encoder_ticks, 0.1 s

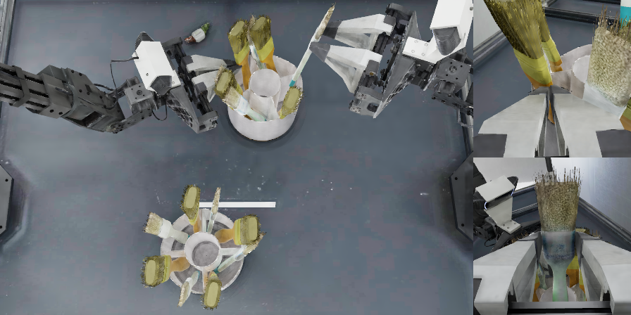R joints -33 -21 61 -12 -39 17, 175 -120 260, 39 92 -6, 91 -40 -14, 25. L joints 23 25 40 0 -58 0, 204 3 110, 41 -90 -12, -91 -41 1, 0. Camera -148 -4 822, 28 0 -96, -1 -100 0
1678,1812,2741,1915,1608,2240,25,2312,2328,2502,2052,1392,2044,0

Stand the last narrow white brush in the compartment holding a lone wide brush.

1675,1887,2768,1930,1510,2212,0,2309,2343,2519,2054,1414,2048,0
